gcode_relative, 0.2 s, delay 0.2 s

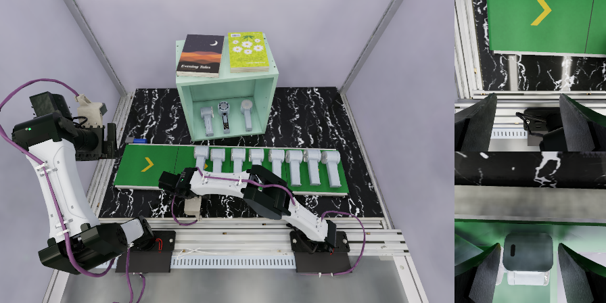R 250 134 37, 46 -4 -89, 3 100 -3, 58. L 208 388 275, 48 0 -88, 0 -100 0, 63. Camera -117 8 853, 51 1 -86, 1 -100 -1

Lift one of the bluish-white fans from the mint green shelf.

T1 G91 G1 X4.0 Y-1.6 Z34.1 A2.9 B0.2 C-2.4 S58.6
T2 G91 G1 X0.0 Y0.0 Z0.0 A0.0 B0.0 C0.0 S64.0
